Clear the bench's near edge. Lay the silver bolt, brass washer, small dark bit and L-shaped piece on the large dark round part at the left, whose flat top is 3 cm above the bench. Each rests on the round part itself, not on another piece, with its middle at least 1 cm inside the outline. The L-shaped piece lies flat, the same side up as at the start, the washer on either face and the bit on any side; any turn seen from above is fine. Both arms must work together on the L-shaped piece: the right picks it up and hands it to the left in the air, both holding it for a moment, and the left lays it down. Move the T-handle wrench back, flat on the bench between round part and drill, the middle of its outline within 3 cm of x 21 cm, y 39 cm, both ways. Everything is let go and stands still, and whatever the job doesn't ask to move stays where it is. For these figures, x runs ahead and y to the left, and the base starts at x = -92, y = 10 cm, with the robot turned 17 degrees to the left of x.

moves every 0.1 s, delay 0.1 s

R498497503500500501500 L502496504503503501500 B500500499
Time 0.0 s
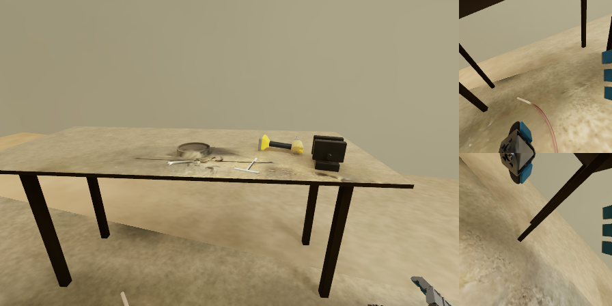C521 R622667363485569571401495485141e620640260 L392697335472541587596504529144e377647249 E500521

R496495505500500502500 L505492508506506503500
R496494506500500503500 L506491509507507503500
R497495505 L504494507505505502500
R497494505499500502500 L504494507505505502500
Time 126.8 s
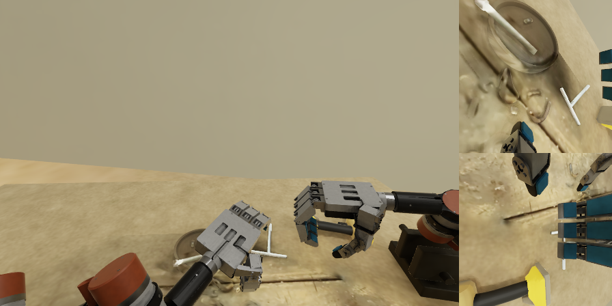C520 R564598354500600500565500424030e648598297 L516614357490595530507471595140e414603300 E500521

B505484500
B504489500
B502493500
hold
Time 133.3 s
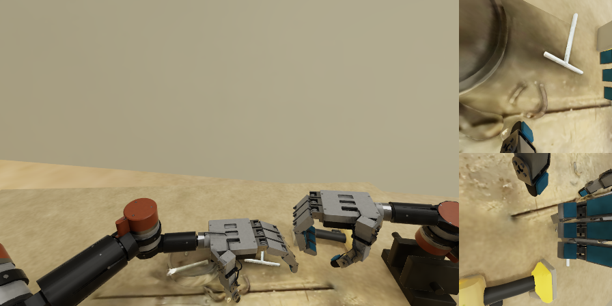C521 R558607353500600500565500424030e642605295 L513632357505599510578490561141e410591305 E500521

L499498498
L498500498500501500500
L498500499
L498499499e500507498
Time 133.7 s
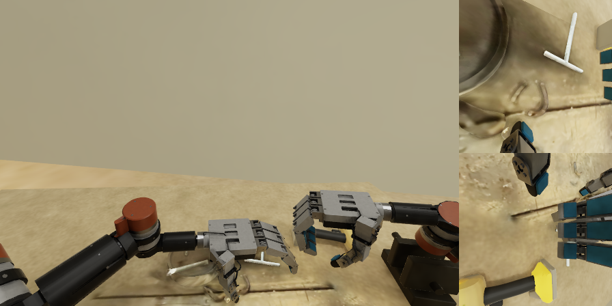C521 R558607353500600500565500424030e642605295 L513631356505599510579490561141e410591305 E500521

L498499498e499508498
L498500498
L498500498500501500500
L498500499
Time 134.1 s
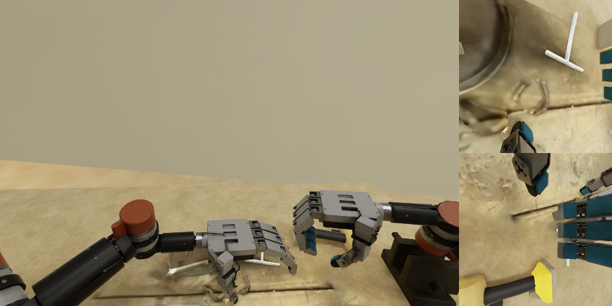C521 R558607353500600500565500424030e642605295 L512631355505599510579490560141e409594305 E500521

L498499499
L498499498
L498500499
L498500499
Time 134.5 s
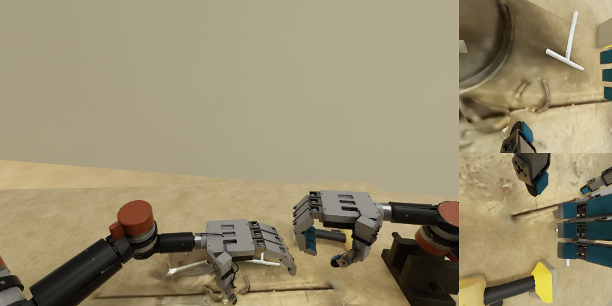C521 R558607353500600500565500424030e642605295 L511631355505599510579490560141e407595305 E500521

L498500499500501500500
L498500499e502503498
L498499499
L498499498
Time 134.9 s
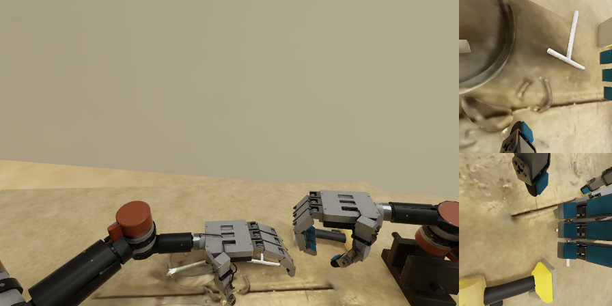C521 R558607353500600500565500424030e642605295 L511631354505599510580490559141e407596305 E500521

L497500498
L497500499500501501500
L498500499
L499499499
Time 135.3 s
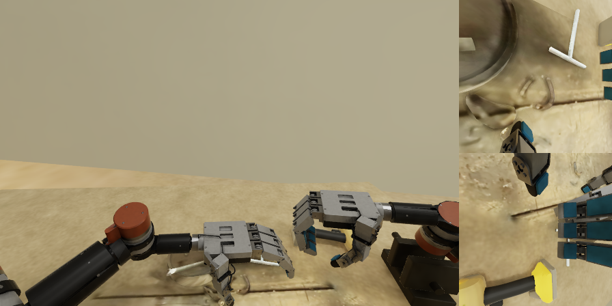C521 R558607353500600500565500424030e642605295 L510631353505599510580490559141e406597305 E500521

L498499499
L497499499
L497500499
L498500498
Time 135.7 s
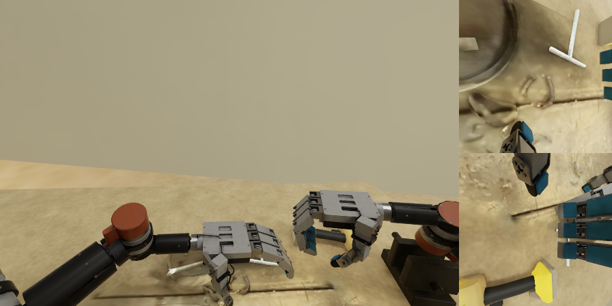C521 R558607353500600500565500424030e642605295 L509631353505599510580490559141e404597305 E500521

L498500498500501500500
L497500499
hold
L499499500
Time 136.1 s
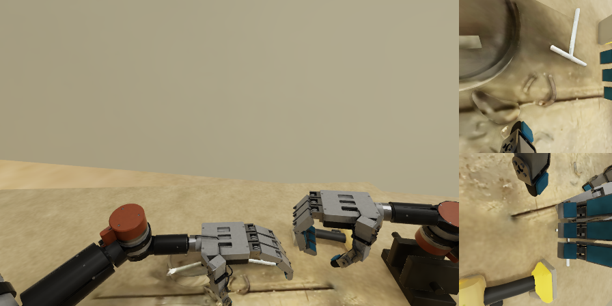C521 R558607353500600500565500424030e642605295 L508631352505599509581490558141e403598305 E500521

L498499499
L498500499501501500500
L498500498e502503498
L498499498
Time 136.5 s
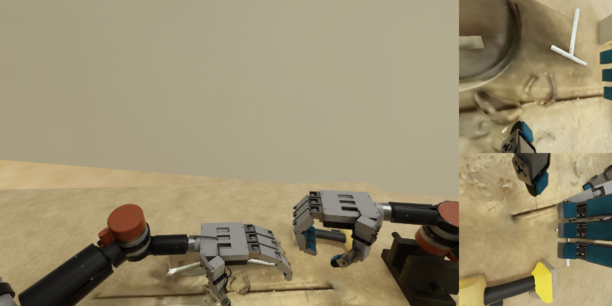C521 R558607353500600500565500424030e642605295 L508631352505599510581490558141e403598305 E500521

L498500499500501500500
L498500499
L498499499
L497499499
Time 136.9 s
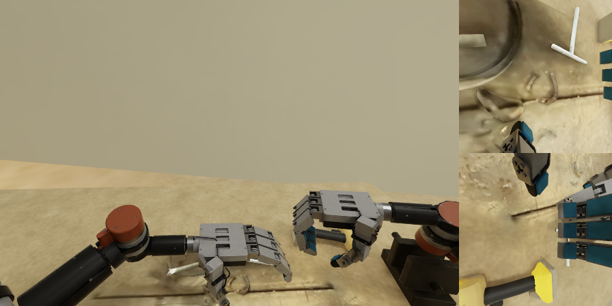C521 R558607353500600500565500424030e642605295 L507631351506599510582490557141e402600304 E500521

L497499498500501501500
L498500498
L498499499
L498499499500501500500
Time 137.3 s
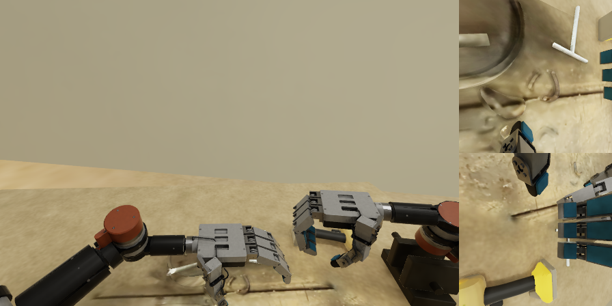C521 R558607353500600500565500424030e642605295 L506631350505599510582490556141e401600304 E500521

L498500499
L498499499
L498499499
hold
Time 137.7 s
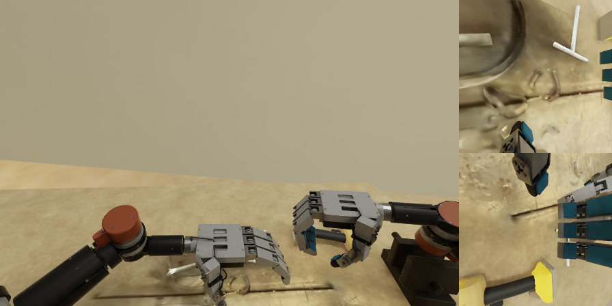C521 R558607353500600500565500424030e642605295 L505631350505599510583490555141e401600305 E500521

hold
hold
L500500502
L501500503499501500500
L498499506
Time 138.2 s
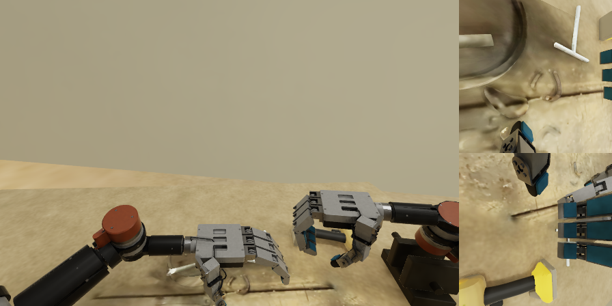C521 R558607353500600500565500424030e642605295 L505631350505599510583490555141e401600305 E500521

L495499510500498500500
L493499505500497500500
L491500498500498500500
L490500495
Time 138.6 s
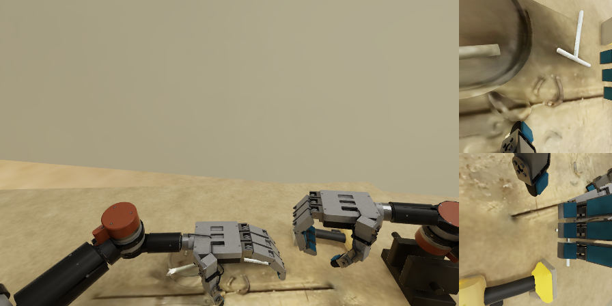C521 R558607353500600500565500424030e642605295 L503631352505599509582490557141e400599305 E500521

L490500494
L493500496
L494501496
L494500495
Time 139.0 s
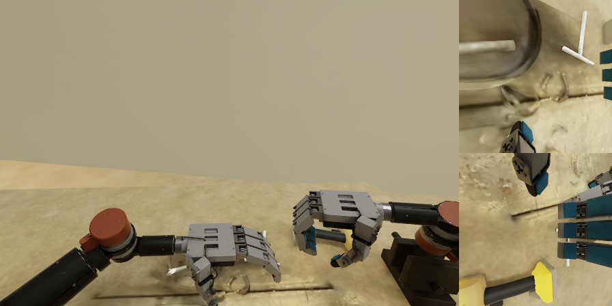C521 R558607353500600500565500424030e642605295 L500631350505599510581490557141e394602304 E500521

L493500495
L493500496
L494500496
L495500496
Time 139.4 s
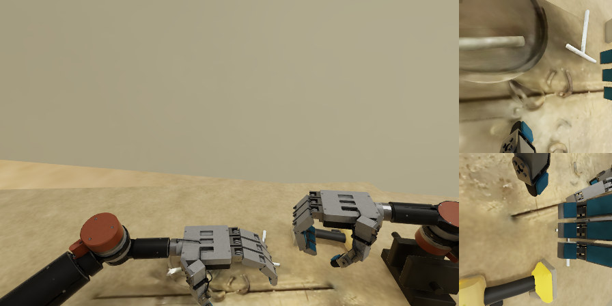C521 R558607353500600500565500424030e642605295 L497631348505599509581490557141e390604304 E500521

L495500497
L497500498
L497500498
L497499498
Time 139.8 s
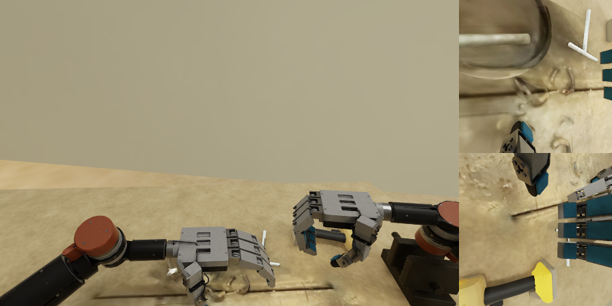C521 R558607353500600500565500424030e642605295 L496631347505599510581490557141e387604304 E500521

L497500498
L497500498
L497500498
L498500498
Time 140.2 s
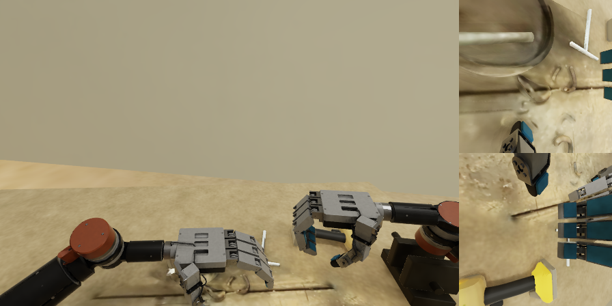C521 R558607353500600500565500424030e642605295 L494631346505599510581490557141e386605303 E500521

L498499498
L498499499
hold
L498500499
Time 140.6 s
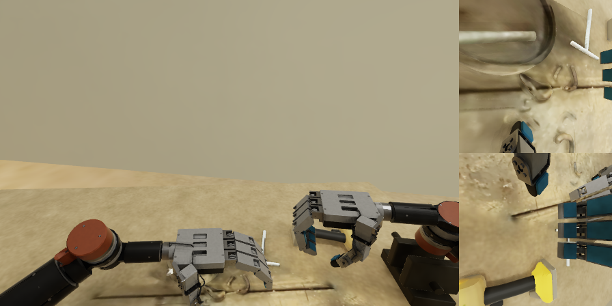C521 R558607353500600500565500424030e642605295 L494631346505599510581490558141e384605303 E500521

L498500498
L498500498
L498499499
L498499499
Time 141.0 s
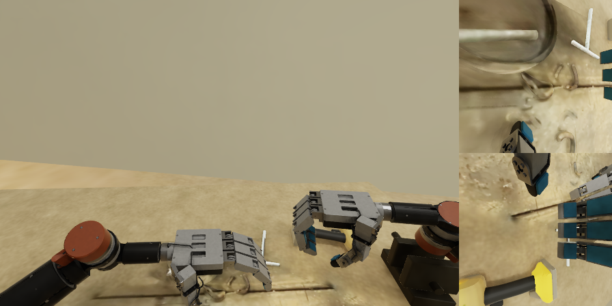C521 R558607353500600500565500424030e642605295 L493631345505599510581490557141e383605303 E500521

L498500499
L498500499
L498500498
hold
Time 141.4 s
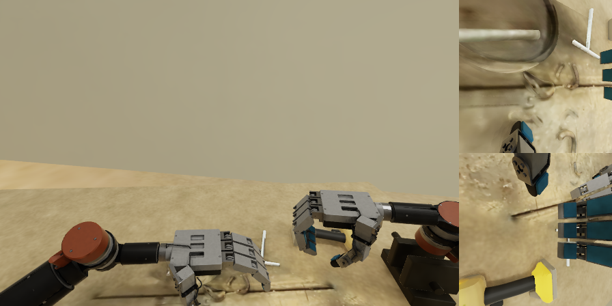C521 R558607353500600500565500424030e642605295 L492631345505599510581490557141e382605303 E500521

hold
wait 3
L496499496
L493499493500502500500
L491500491500503500500
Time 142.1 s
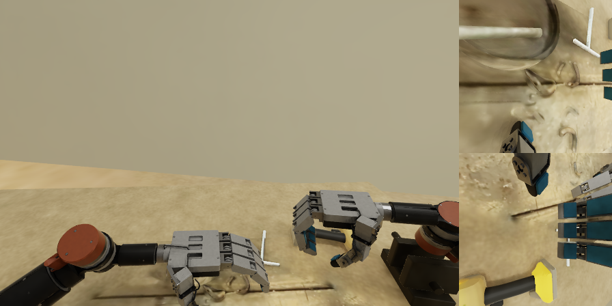C521 R558607358500600500566500425030e642605301 L491631348505599510581490557142e381606306 E500521

L491499491500503500500
L491500492
L491499493
L491500493
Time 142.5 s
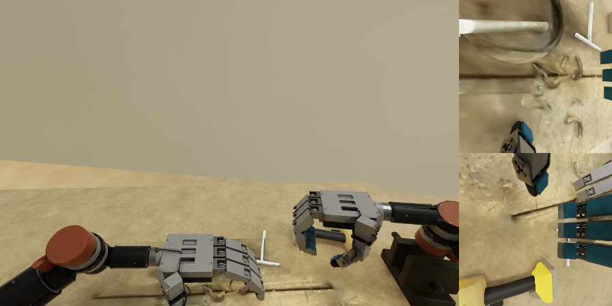C521 R558607358500600500566500425030e642605301 L487631344505599509583490555142e377606305 E500521

L492500493
L493500494
L494500496
L498497499
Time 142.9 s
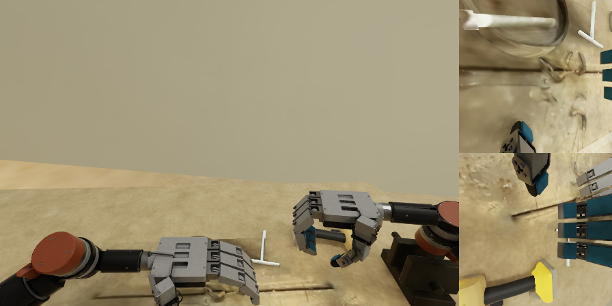C521 R558607358500600500566500425030e642605301 L484631341505599510583490555142e372606304 E500521

L502494502
L502488502500500500460
L501484500500500500460
L496491496500500501460
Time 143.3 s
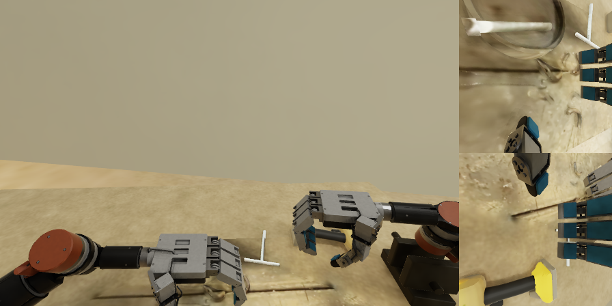C521 R558607358500600500566500425030e642605301 L484627341505599509583491555095e372605305 E500521

L491499492499499502460
L489501491498498503487
L492501494499498503481e487489501
L493501495500499502493
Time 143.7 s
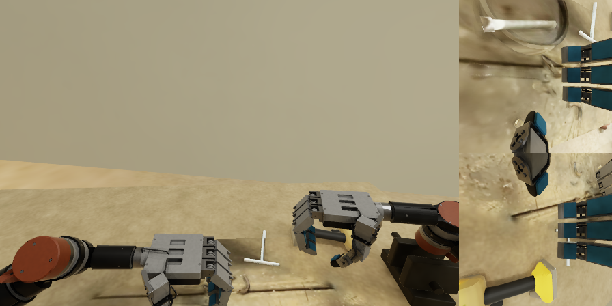C521 R558607358500600500566500425030e642605301 L481626338502600507582494557032e367602305 E500521

L493501493499499502506
L493501494499499503500
L493501495500499503500
L494500495
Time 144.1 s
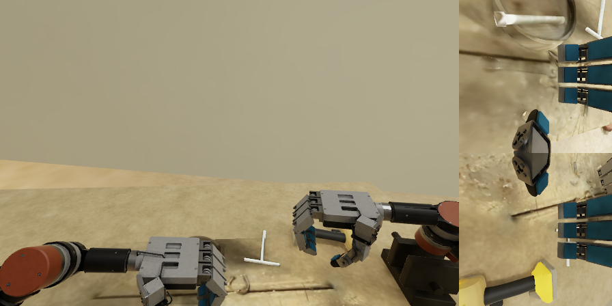C521 R558607353500600500565500424030e642605295 L478627331498600505582498558028e363599302 E500521

L494500495499499501500
L495500495499499502500
L496501496
L496501497499499501500
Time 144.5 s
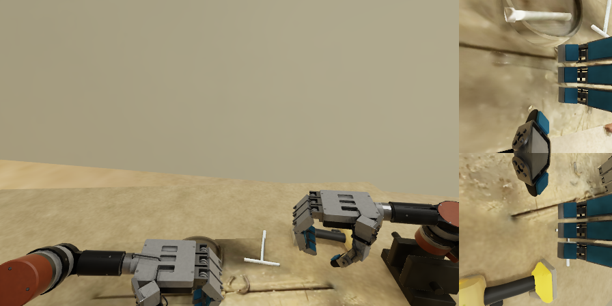C521 R558607358500600500566500425030e642605301 L476627333496600504581501559028e360596305 E500521

L496500497
L497500497
L497500498500499501500
L497500498
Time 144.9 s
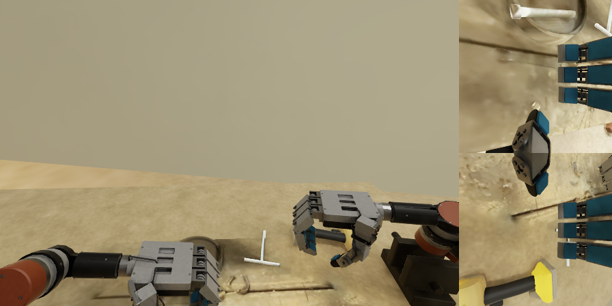C521 R558607358500600500566500425030e642605301 L474627332495600503580502560028e358595305 E500521

L498500498500500501500
L498500498
L498500498
hold
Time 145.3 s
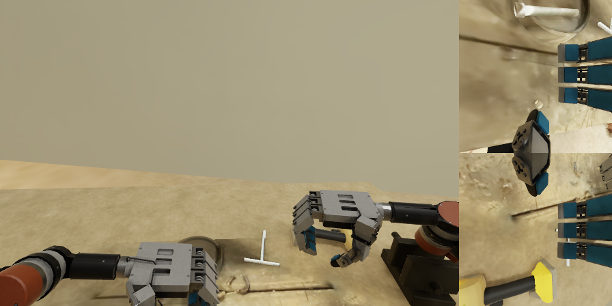C521 R558607358500600500566500425030e642605301 L474627331494600502580503560028e357594305 E500521

L500501500
L500502500
hold
L500501500
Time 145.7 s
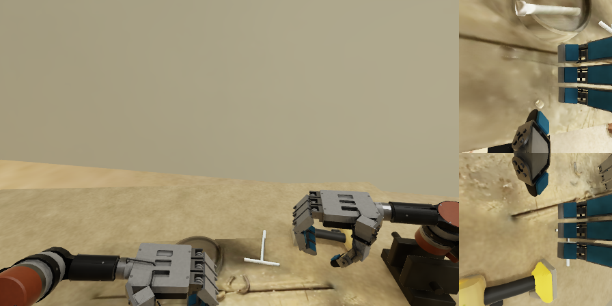C521 R558607358500600500566500425030e642605301 L473628331494600503580503560028e357595305 E500521

L500502500
L500502500
L500502500
L500502500
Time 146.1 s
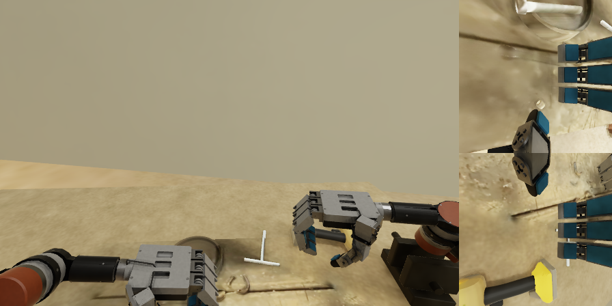C521 R558607358500600500566500425030e642605301 L473629331494600503580503560028e357595304 E500521

L500502500
hold
hold
hold
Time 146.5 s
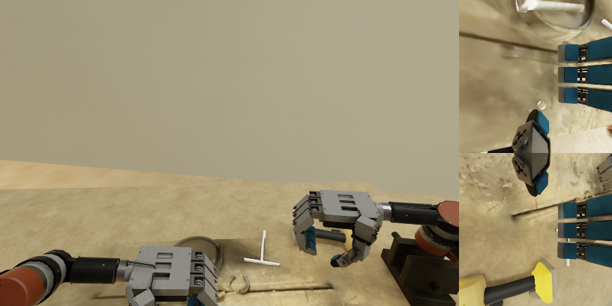C521 R558607358500600500566500425030e642605301 L473630331494600503580503560028e357596304 E500521

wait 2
L500502500500499501493
L501505500500498501493
L501506499500498501500
L500505499500498500500
L500504499500498500500
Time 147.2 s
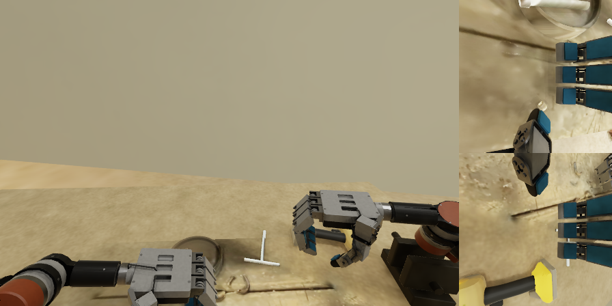C521 R558607358500600500566500425030e642605301 L474631331493600502578504563020e357596304 E500521

L500504499
L500504500500499500500
L500503500500498500500
L500503499
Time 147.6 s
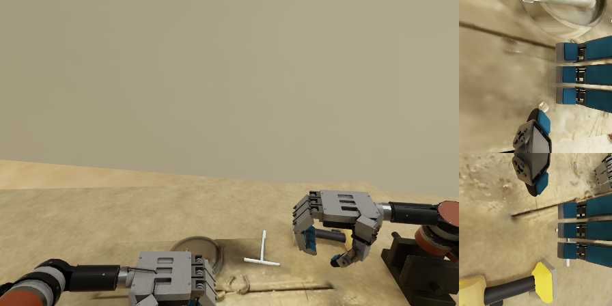C521 R558607358500600500566500425030e642605301 L474633331493600501576504565020e357597303 E500521

L500503499
L500502499500499500500
L500502500
L501503500500499501500
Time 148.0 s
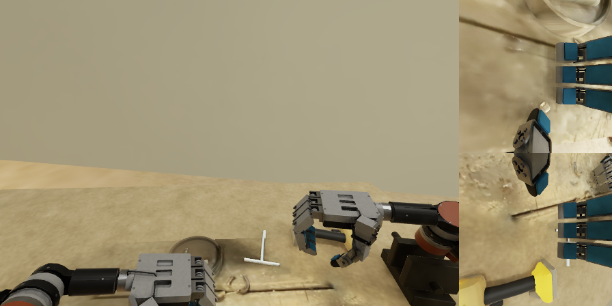C521 R558607358500600500566500425030e642605301 L474634331493600502575504566020e357599303 E500521

L501502500
L500502499e498497500
L500502499500499500494e497495501
L500502500500499500494
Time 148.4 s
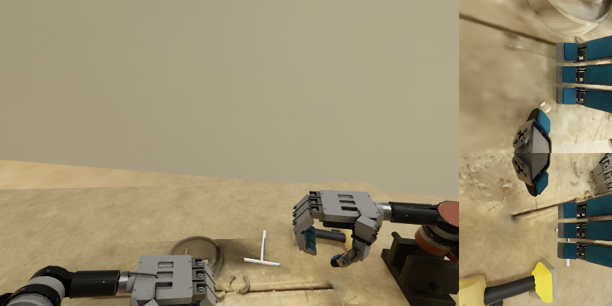C521 R558607358500600500566500425030e642605301 L474635331492600501574505567019e357599302 E500521

L499502500
L499502500
L500502500
hold
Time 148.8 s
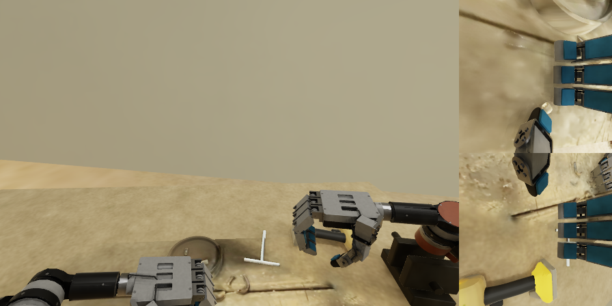C521 R558607358500600500566500425030e642605301 L474636331492600501574505567013e357599303 E500521

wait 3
L500502500500500500495
L500502500500500500495
L499502500500500500495
hold
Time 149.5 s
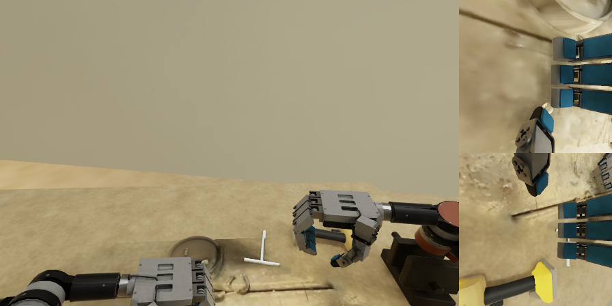C521 R558607358500600500566500425030e642605301 L474637331493600501574505567006e357599302 E500521

hold
L500500500500500500505
L500495500
L500490500500500500505
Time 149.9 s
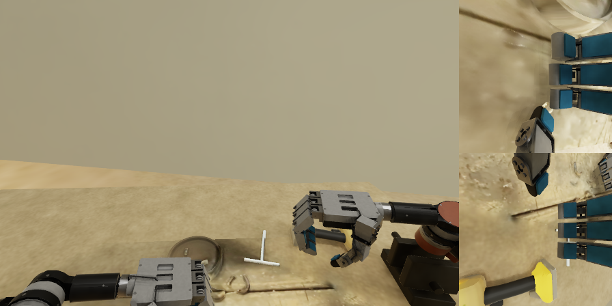C521 R558607358500600500566500425030e642605301 L474637331493600501574505567001e357599302 E500521

L500492501501500500505
L500497501501500500505
L500499500500500500505
L500500500500500500505
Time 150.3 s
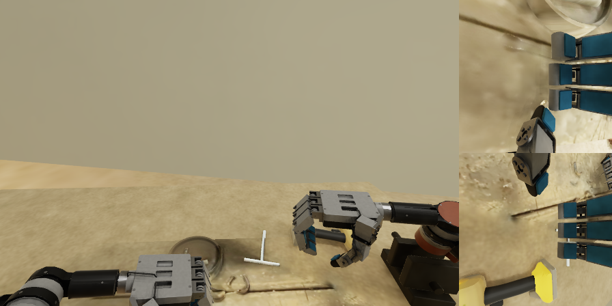C521 R558607358500600500566500425030e642605301 L474634331493600502574504567000e357598303 E500521

L500500500500500500505
L500496500500500500505
L500492500500500500505
L500494500500500500525
L500497500500500500525
L500498500500500500512
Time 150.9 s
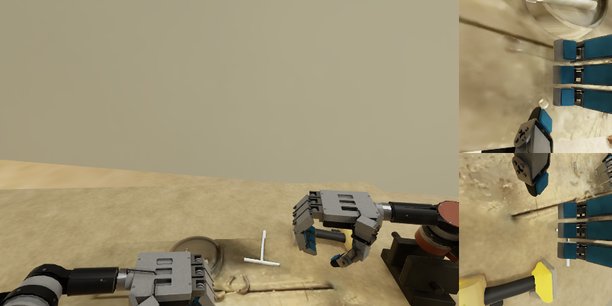C521 R558607358500600500566500425030e642605301 L474633331493600501574505567016e357598303 E500521

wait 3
L500501500
L501503501500499500500
L501503501
L501503500500499499500
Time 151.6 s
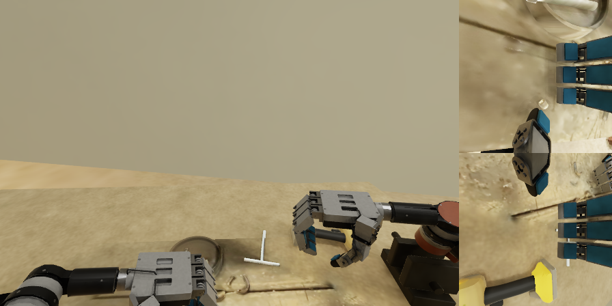C521 R558607358500600500566500425030e642605301 L474633331492600501573505568022e357599303 E500521

L500503500
L500503500500499499500
L501502501
L501502500500499499500e499497501
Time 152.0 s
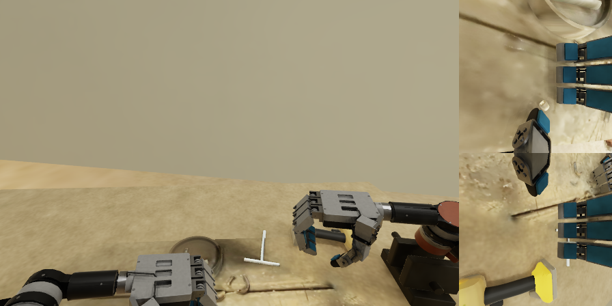C521 R558607358500600500566500425030e642605301 L474634331494600501572504569022e357601302 E500521

L501502500e498496501
L500503501
L500502500500499500494
L500502500500499500494
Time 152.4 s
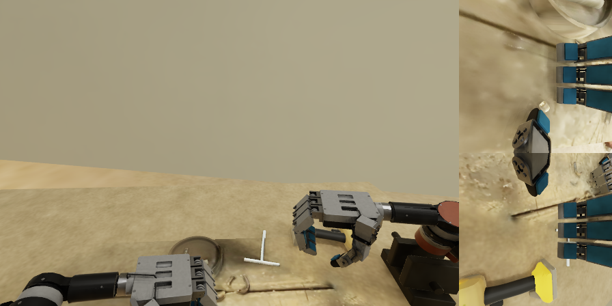C521 R558607358500600500566500425030e642605301 L474635331495600501572503570022e357600302 E500521

L500502500e499494502
L500502500e498492503
L499503500
hold
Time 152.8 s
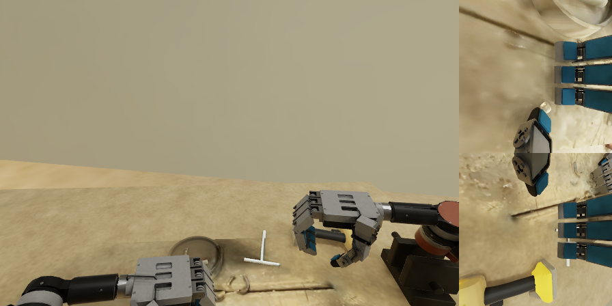C521 R558607358500600500566500425030e642605301 L474636331495600501571503570015e357600302 E500521

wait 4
L500501500
L501501499
hold
hold
